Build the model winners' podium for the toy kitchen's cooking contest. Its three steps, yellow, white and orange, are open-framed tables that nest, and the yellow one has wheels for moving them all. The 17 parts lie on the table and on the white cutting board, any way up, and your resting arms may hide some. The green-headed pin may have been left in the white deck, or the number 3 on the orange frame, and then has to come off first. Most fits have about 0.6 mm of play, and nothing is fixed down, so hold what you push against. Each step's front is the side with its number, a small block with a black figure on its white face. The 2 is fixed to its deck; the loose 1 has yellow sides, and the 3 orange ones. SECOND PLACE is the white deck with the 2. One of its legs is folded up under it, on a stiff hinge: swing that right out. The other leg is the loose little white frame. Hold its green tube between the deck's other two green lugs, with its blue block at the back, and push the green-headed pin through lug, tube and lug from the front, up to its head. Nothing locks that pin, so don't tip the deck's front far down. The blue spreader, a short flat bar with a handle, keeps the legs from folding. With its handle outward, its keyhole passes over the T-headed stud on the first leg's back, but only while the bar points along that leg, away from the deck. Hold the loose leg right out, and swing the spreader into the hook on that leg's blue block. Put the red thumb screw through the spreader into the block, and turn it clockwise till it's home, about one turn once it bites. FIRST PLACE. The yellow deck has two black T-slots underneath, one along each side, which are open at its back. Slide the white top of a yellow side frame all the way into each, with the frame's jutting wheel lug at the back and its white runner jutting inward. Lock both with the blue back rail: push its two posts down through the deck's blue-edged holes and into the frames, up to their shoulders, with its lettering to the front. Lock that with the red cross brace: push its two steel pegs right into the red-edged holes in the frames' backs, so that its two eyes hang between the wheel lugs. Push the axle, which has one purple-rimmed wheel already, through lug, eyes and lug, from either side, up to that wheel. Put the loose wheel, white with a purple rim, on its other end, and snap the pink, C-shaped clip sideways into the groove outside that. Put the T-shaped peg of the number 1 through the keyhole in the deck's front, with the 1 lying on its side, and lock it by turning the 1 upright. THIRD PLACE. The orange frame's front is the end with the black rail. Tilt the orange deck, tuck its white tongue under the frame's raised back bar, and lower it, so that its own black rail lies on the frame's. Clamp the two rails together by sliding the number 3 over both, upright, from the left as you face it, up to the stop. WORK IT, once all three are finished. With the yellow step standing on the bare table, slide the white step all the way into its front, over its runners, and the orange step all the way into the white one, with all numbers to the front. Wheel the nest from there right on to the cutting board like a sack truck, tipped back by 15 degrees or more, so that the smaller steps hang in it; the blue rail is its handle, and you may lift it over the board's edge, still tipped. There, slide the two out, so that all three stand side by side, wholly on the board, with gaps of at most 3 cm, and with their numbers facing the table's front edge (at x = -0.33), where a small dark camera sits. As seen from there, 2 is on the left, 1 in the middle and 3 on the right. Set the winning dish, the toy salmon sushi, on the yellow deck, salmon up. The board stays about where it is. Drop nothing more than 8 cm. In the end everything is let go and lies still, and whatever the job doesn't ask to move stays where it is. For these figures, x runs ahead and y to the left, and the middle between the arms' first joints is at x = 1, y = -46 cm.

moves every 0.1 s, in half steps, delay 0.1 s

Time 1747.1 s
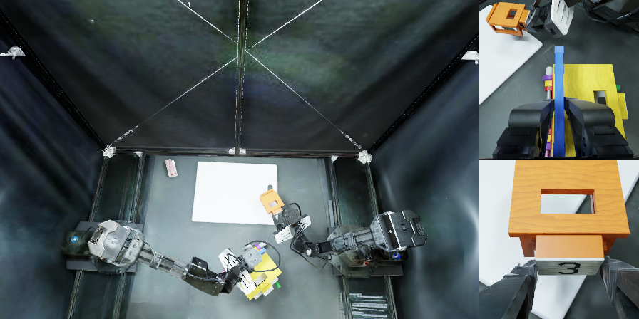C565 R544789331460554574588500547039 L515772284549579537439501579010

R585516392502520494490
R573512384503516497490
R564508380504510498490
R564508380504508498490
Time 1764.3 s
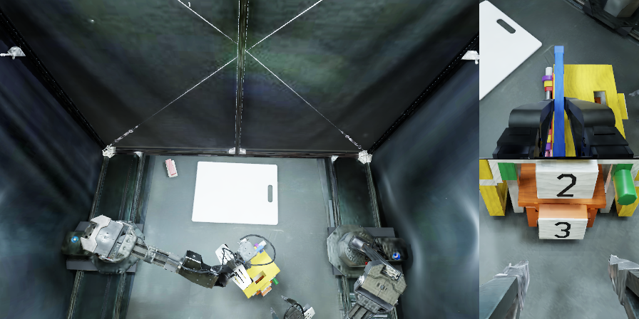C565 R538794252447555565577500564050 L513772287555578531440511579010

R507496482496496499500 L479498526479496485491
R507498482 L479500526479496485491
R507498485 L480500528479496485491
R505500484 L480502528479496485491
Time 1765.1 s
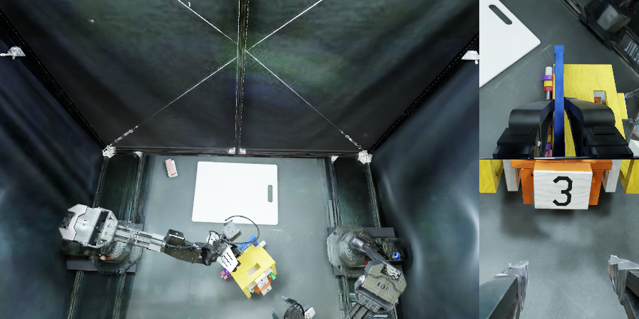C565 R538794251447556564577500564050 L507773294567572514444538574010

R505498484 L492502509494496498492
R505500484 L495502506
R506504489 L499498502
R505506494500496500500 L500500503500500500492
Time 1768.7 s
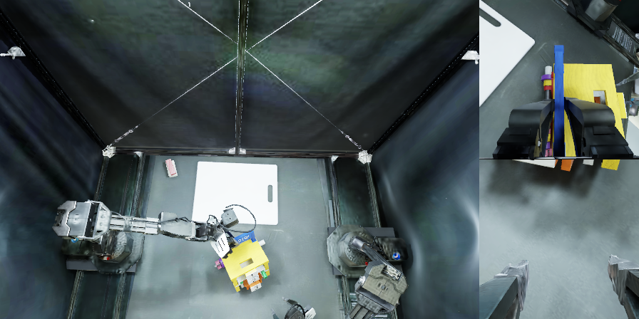C565 R538795250446556563576499565050 L504773300570572497461541582010

L506498531496518499491
L508498532496518499492
L505500535494518501491
L505500538494518501491
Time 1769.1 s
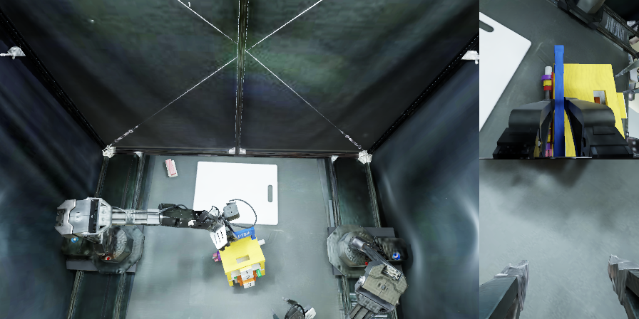C565 R538795250446556563576499565050 L504773305568571486475541587010

L507498542496518499492
L506498543496518499492
L508498548497518500491
L508498550497518500491
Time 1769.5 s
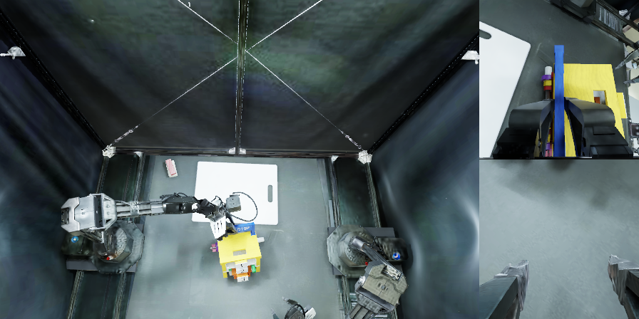C565 R538795250446556563576499565050 L504773312566571476487542590010

L508492550497518500492
L508486548497516500492
L508480545498512499492
L508474540498512499492
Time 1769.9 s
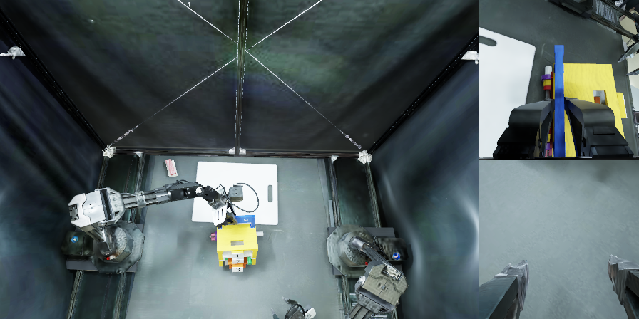C565 R538795250446556563576499565050 L503773320562572469496542591010

L511474540500510497491
L514472543498510496491
L516476547497508495491
L518476551498508493491
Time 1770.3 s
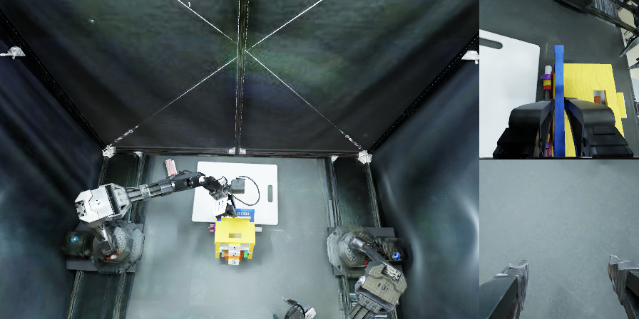C565 R538795250446556563576499565050 L503772327558573465503542591010

L517478552498506493491
L518478554499506494492
L517486565501504493492
L516492575502502494491
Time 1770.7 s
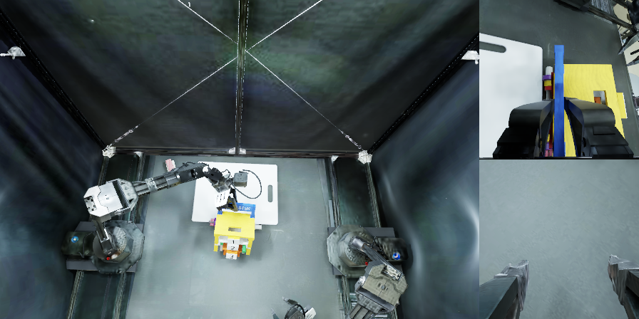C565 R538795250446556563576499565050 L504772332555573459509544589010

L516496588502498494491
L514496597503496493491
L513492608505494494491
L509490616505492494490
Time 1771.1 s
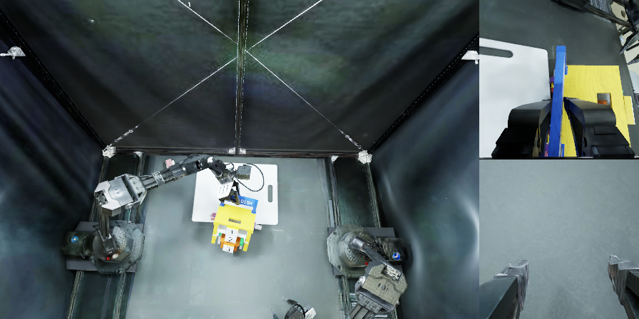C565 R538795250446556563576499565050 L507773339554572456513545588011

L506492616505490497490
L506496595501492498491
L506500575
L506500569500496500491
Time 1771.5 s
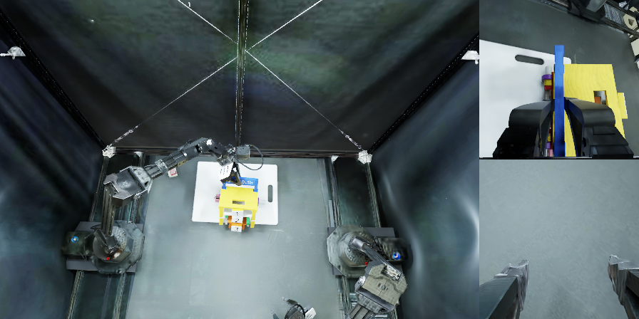C565 R538795250446556563576499565050 L508771358558571460509543590010

L505500573501492498491
L502500577501490498491
L502500574500488500491
L500498570502490501491
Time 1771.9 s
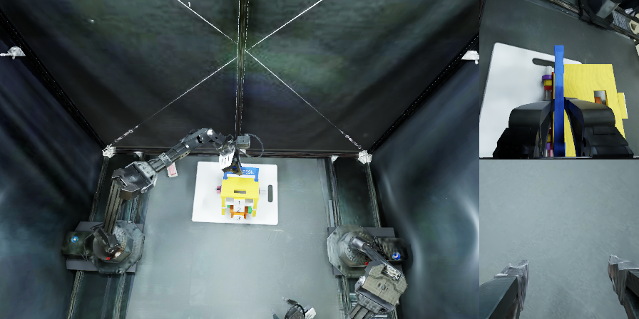C565 R538795250446556563576499565050 L508771368559571462506544590010

L498500553502492501491
L499498540503494500491
L500500523
L500498513
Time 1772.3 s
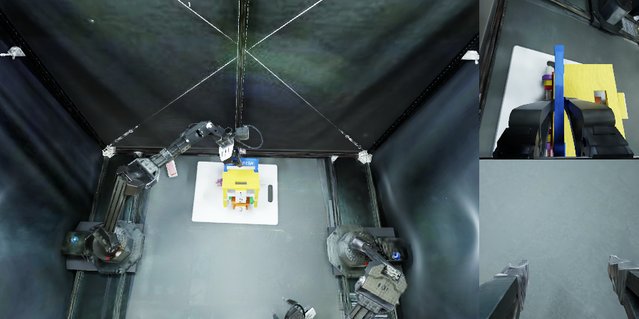C565 R538795250446556563576499565050 L508771377561571465501543590010

L500500503
L501498498
L501496498
L501496498
L501496498
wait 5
